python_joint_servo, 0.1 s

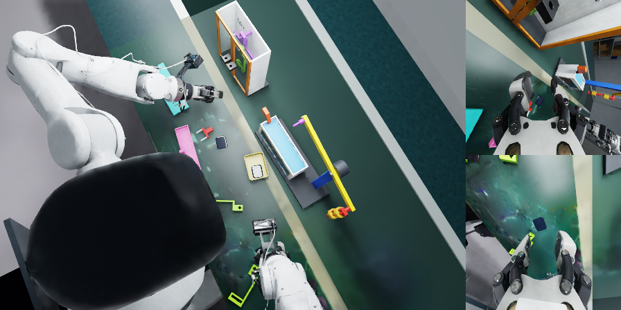R joints 40 -55 -69 -129 -1 9 24, 270 -162 107, 9 24 -97, 95 -32 0, 50. L joints 134 -19 -95 -113 -36 2 6, 351 384 98, 77 -20 -61, 42 -56 72, 35. Camera 187 -75 1213, 10 21 -97, 90 -45 0
right.servo_j([0.691, -0.957, -1.204, -2.256, -0.009, 0.154, 0.411])
right.gripper.move(0.050)
left.servo_j([2.335, -0.327, -1.657, -1.966, -0.622, 0.029, 0.110])
left.gripper.move(0.035)

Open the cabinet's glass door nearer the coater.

right.gripper.move(0.049)
left.servo_j([2.269, -0.433, -1.590, -1.916, -0.604, -0.079, 0.169])
left.gripper.move(0.036)
